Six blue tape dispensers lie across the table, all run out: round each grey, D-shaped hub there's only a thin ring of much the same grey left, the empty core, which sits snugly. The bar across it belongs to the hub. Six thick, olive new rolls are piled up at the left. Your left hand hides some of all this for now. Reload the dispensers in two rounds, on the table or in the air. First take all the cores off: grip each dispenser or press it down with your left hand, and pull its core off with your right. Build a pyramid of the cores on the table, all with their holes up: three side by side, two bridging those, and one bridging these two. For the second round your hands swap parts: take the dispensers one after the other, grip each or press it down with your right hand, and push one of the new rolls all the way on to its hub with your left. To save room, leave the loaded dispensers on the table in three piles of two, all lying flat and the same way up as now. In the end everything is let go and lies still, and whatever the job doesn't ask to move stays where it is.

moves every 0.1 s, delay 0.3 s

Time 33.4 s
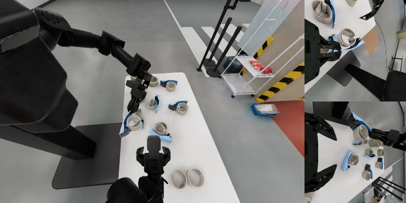C554 R501656291496577564600500506095e436582203 L466655337460572443418500557002e427589427

R484494526500471500500
R484494527500471499500
R484494527501471499500
R483494527501471500500
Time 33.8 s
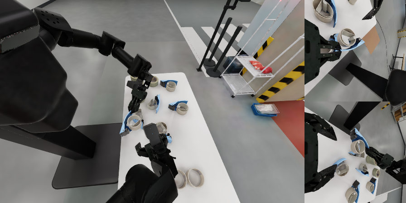C554 R493653300470577557589500546095e445586213 L467656338460572444419500558002e427590427

R483494526500471500500
R483494527500471500500
R483493528500472499500
R485494527500482499500e518488533
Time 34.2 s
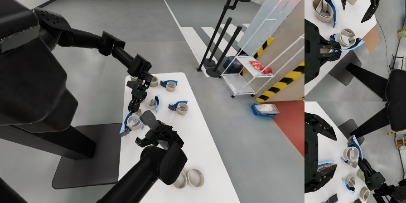C554 R486651309449576540562500579095e455588228 L467656338460572444419500558002e427590427

R487495523500491500500e513485517
R494498508499496500500
R498500503
hold
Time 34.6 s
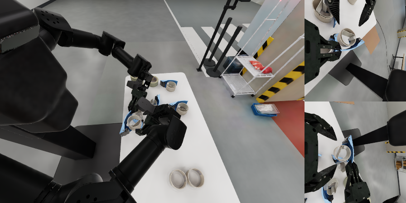C554 R479648320439576523534499594095e462587243 L467656338460572444419500558002e427590427

hold
hold
R492509503500501499500
R485518506500502499500
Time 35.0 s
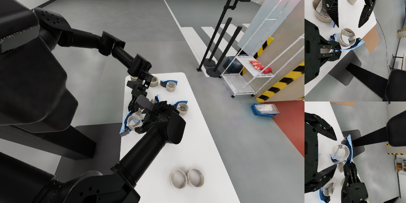C554 R478648321439576521532500595095e464585245 L467656338460572444419500558002e427590427

R481523503
R482522503e499501498
R486517503e501498499
R490513500
R495506500499500500460
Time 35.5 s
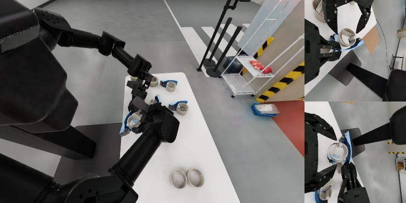C554 R473655323440577523534499594095e462587244 L467656338460572444419500558002e427590427

R497503499499500500460
R499501499500500500460
R499500500500500500460
R499500500500500500460e503494500
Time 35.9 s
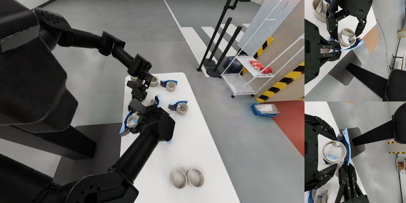C554 R470659324440577522534500594087e462587243 L467656338460572444419500558002e427590427

R499500500500500500460e503494500
hold
hold
hold
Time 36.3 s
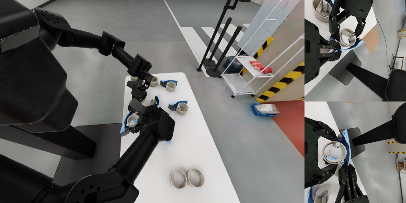C554 R470659324440577522534500594082e463586243 L467656338460572444419500558002e427590427

R499488500
R499476500
R501458501 L501502501
R501447502 L501502502
R509458490501511500490 L501502502
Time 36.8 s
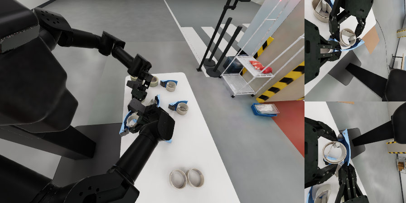C554 R469657323440577521534501594082e463584242 L466656337459572443419500559002e427590427

R517476477501522499490 L500501502
R522497466499528499490
R519504468500529500490
R516509468500529501490
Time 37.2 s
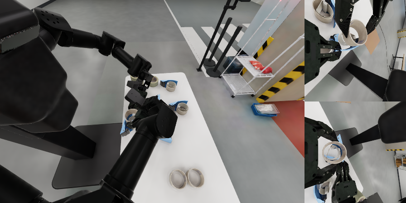C554 R471641322442576528544500590082e463578233 L467656338460572444419500558002e427590427

R517510468500530500490
R517510469500530500490
R516510468499529501490
R516510468499529501490
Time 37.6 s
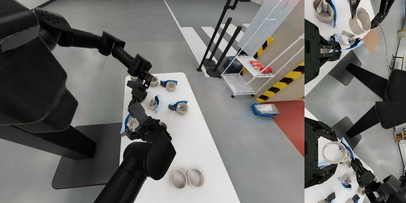C554 R478642311459576550576499565082e452574214 L467656338460572444419500558002e427590427

R517509469500529500490
R516510468499529500490
R516510468499529500490
R516510469500529500490 L500495489500495500499
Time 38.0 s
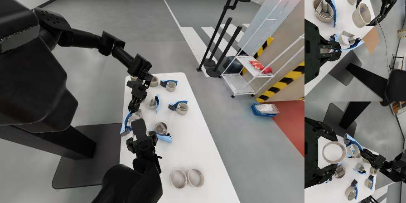C554 R486646299483576562596500527082e440571201 L467656338460572444419500558002e427589427

R516511468500529501490 L500490478499489500499
R515511468499529501490 L498498462499482500499
R515510468499529500490 L498510453500477500499
R515510469500529500490 L494515447499476501499
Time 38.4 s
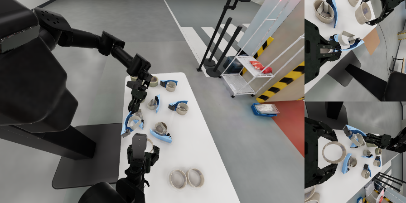C554 R493650288510576564599499485082e429567193 L467655335463572442415500553002e426590427

R515511468500529501490 L494515446499475501499
R515511469500528501490 L494516448499475500499
R516510470499528500490 L493514448499476500499
R515512470499529500490 L494513452499478501499
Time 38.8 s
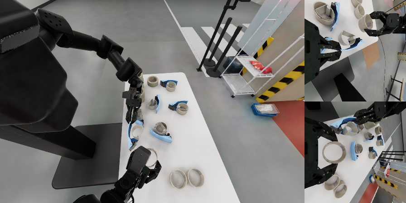C554 R500654276536576554584500445082e423564190 L468659317486572432402500521002e423596424

R514513470500529501490 L495512455498480501499
R513517471500529501490 L496513463499482500499
R513519473500528501490e500521505 L496514468499484500499
R510525478501526501490e501527508 L498515477499489501499
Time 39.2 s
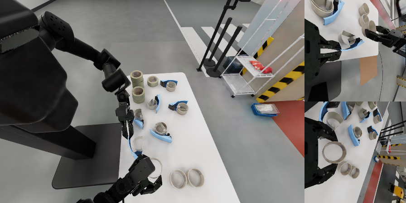C554 R507658264555576535554499416082e421565189 L467666298510572431401501486002e417610411

R511528480501525500490 L498518485500494501499
R505529489500515501490 L501517494
R501526497500505501490 L499514497
R500515498 L501509500500500500514
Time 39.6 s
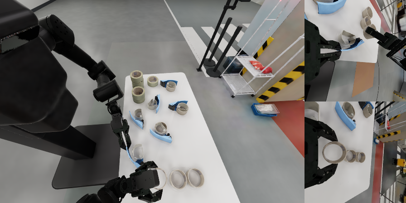C554 R513665253565576510517499401082e421571191 L466671287523571434405500468002e410619398

R499506499 L501504500500500500510
L501502501501500500508
L501502501
hold
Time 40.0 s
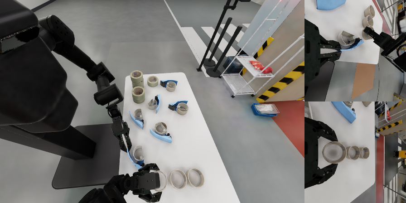C554 R514673251565576505508500400082e422578194 L466675285523571434406500467006e409620396

hold
hold
L498493507
L495485514
